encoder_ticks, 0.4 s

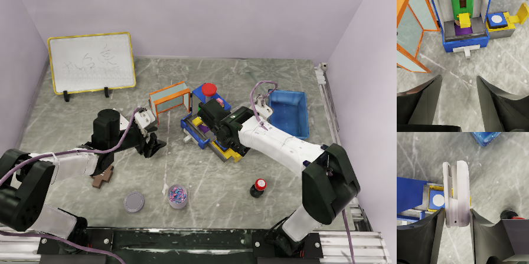R joints 41 92 68 -58 42 81, 288 -172 127, 53 -43 -73, -67 -74 -6, 39. L joints -23 84 28 32 33 16, 312 85 105, 51 -80 -31, -85 -53 -3, 58. Camera -175 -14 938, 52 -3 -86, 1 -100 4
2511,3094,2824,1393,2531,2973,39,1790,3004,2371,2411,2420,2228,58

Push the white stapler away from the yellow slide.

2349,3114,2834,1574,2380,2664,23,1701,3075,2346,2620,2272,2130,59
